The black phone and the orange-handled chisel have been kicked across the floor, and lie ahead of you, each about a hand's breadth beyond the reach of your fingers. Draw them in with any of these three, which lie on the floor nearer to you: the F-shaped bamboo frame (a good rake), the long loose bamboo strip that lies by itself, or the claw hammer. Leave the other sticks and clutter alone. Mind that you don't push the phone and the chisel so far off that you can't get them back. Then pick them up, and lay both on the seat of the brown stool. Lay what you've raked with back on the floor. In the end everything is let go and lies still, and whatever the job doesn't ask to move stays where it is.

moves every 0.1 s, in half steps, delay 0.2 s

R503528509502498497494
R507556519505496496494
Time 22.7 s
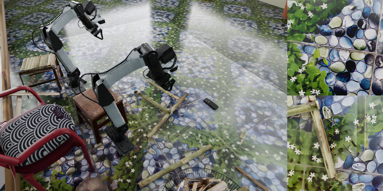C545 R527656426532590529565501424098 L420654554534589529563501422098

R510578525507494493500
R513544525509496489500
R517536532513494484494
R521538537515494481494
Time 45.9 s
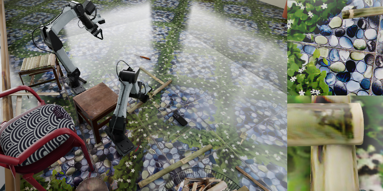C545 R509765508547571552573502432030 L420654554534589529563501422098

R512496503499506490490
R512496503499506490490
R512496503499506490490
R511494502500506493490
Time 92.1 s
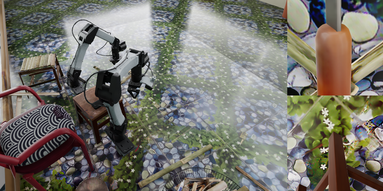C545 R491685441500600501477501403094 L441736570499600497599502513018

L496446455502562497490
L497446453502562497490
L498446451502562497490
L497448450502562497490
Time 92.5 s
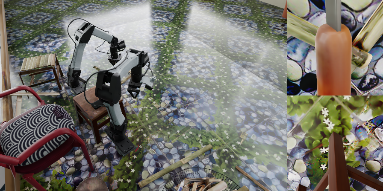C545 R491685441500600501477501403094 L440730564499600497599501488018

L495448452502562497490
L495448452502562497490
L494448451502562497490
L492450450502562497490
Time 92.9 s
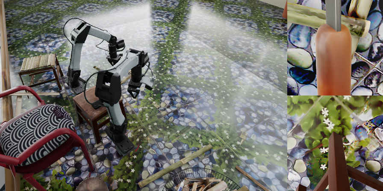C545 R491685441500600501477501403094 L439723556498600498590500457018

L492450450502560497490
L491452451502560497490
L491452451502560497490
L492452450501562498490
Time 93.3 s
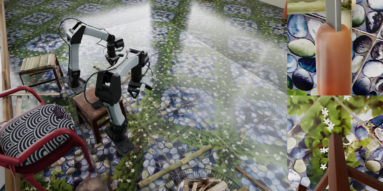C545 R491685441500600501477501403094 L438716548498600498574500433018

L492452450501562498490
L490454449501562498490
L490454449501560498490
L488454449501560498490
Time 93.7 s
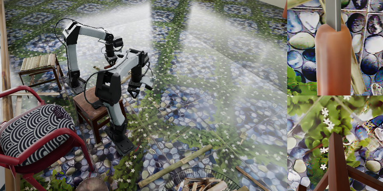C545 R491685441500600501477501403094 L438710541498600499552500414018

L488454449499560497490
L488454449499560497490
L490454449499560497490
L492452447499560497490
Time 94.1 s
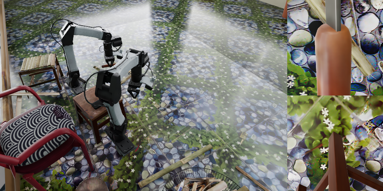C545 R491685441500600501477501403094 L436704533498600500525500403018

L493450448500560496490
L495448452502560494490
L499446454500558493490
L501450455500558493490
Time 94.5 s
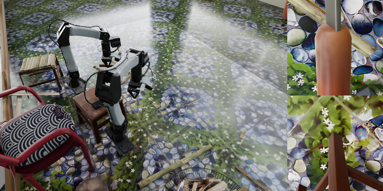C545 R491685441500600501477501403094 L434699525496600499497499400018

L500454452500558493490
L497462450500560493490
L497464450498560492490
L498468451498558492490
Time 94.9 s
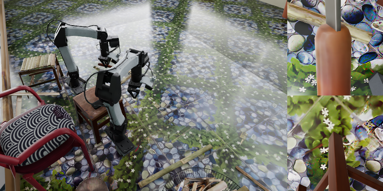C545 R491685440500600501477501403094 L433694518495600501469499405018

L499472450498558492490
L500478448498558492490
L499482450498558492490
L497488450498558492490
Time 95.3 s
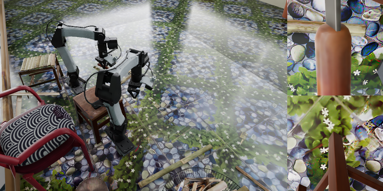C545 R491685440500600501477501403094 L432692510496600502443499418018

L495492449497558493490
L492498447496558495490
L493500448496558495490
L493500448496556495490
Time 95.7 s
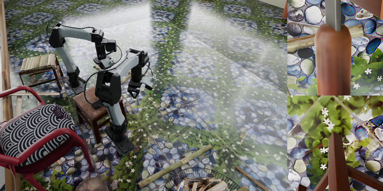C545 R491685440500600501477501403094 L432691502497600503422500438018

L494500446496556495490
L497498446495558492490
L497500446495558492490
L499500447495558492490
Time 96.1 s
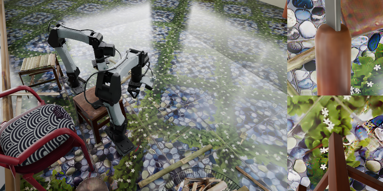C545 R491685440500600501477501403094 L430692494497600503407498463018

L499500447494556494490
L499500447494556494490
L499502447494556494490
L498504444493558496490
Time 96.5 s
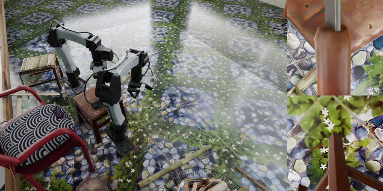C545 R491685440500600501477501403094 L429692486498600503400498490018

L498504444495558497490
L498506444495558497490
L499508442496558500490
L502506442495558497490
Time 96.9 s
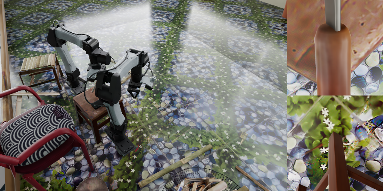C545 R491685440500600501477501403094 L427693478499600503402499519018

L502504442495558497490
L504500438493558496490
L507498438493558496490
L509504442492552495490
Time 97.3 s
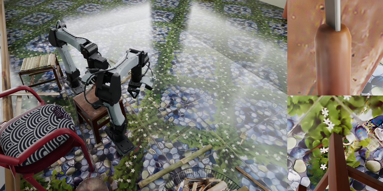C545 R491685440500600501477501403094 L425695470499600504411497546018

L509512446492546495490
L509510460491532496490
L508516472492522497490
L508522481494512498490
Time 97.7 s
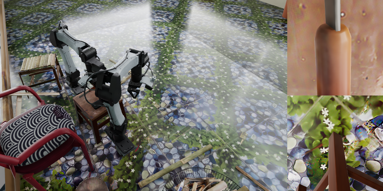C545 R491685441500600501477501403094 L425696464499600504424497565018

L504526483494510498490
L503526485494508501490
L503524485494506498490
L503522485494506498490
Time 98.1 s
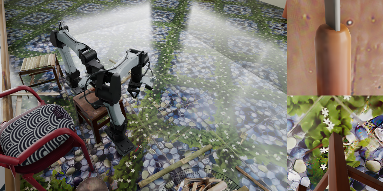C545 R491685441500600501477501403094 L425699462501600503429498570018

L503522485496506500490
L503516485494506498490
L503512485494506498490
L501508487494504501490
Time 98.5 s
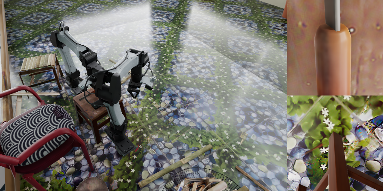C545 R491685441500600501477501403094 L425702461501600503430498571018

L501504487494504501490
L501504487494504501490
L501502487494504501490
L500502488494504501490
